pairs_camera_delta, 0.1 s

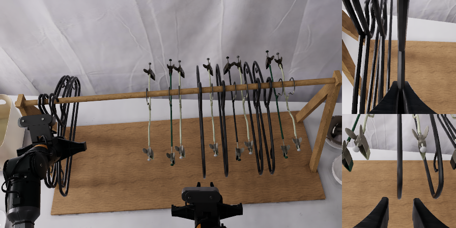R 86 186 851, 5 -51 86, 100 -4 -8, 25. L -289 73 893, 0 -16 99, 100 -9 -2, 3. Camera 1075, -8 -56 -83

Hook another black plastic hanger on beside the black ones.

R: position x=+0 y=+0 z=+0 rotation rx=+0.0 ry=+0.0 rz=-0.1 grip=+1 | L: position x=-4 y=-22 z=+16 rotation rx=+0.5 ry=-0.5 rz=+0.1 grip=-3
